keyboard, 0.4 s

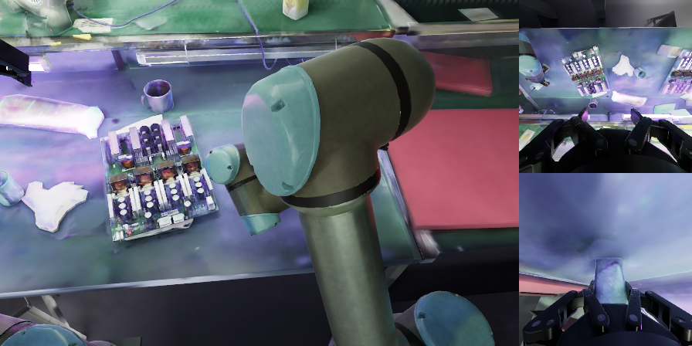R 92 740 637, 52 56 65, -78 1 62, 61. L -398 363 443, -2 87 50, -100 1 -7, 88. Camera 801, 1 80 60, 100 -1 0

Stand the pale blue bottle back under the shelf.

R> r18 x41
